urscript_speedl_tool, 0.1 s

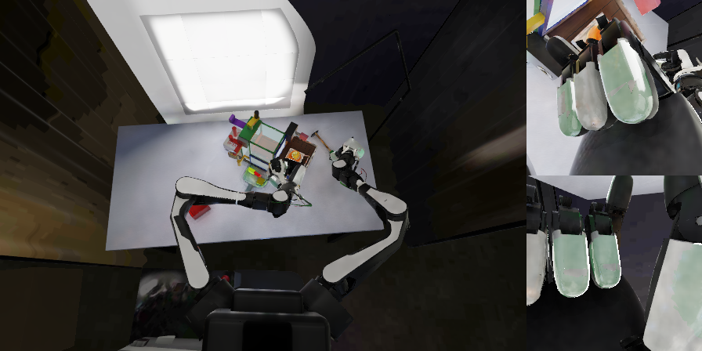R 348 1146 544, -51 58 63, -78 -1 -62, 33, tips 44 106 74, 49 47 79, 24 79 11, 36 79 -5, 51 78 -21. L 51 988 404, -54 69 48, 80 26 53, 30, tips 20 -104 68, 22 -46 71, 16 -78 7, 32 -76 -5, 50 -74 -17. Camera 1191, 0 94 35, 100 -1 0

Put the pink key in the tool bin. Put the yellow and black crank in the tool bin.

speedl(in_tool([-0.119, 0.032, -0.052, -0.10, -0.01, -0.06]), a=5) # right
rq_move(150) # right
set_thumb([0.000, 0.000, 0.000]) # right
set_index([0.000, 0.000, 0.000]) # right
set_middle([0.000, 0.000, 0.000]) # right
set_ring([0.000, 0.000, 0.000]) # right
set_little([0.000, 0.000, 0.000]) # right
speedl(in_tool([0.058, -0.006, -0.060, -0.29, 0.05, -0.03]), a=5) # left
rq_move(157) # left
set_thumb([0.000, 0.000, 0.000]) # left
set_index([0.000, 0.000, 0.000]) # left
set_middle([0.000, 0.000, 0.000]) # left
set_ring([0.000, 0.000, 0.000]) # left
set_little([0.000, 0.000, 0.000]) # left
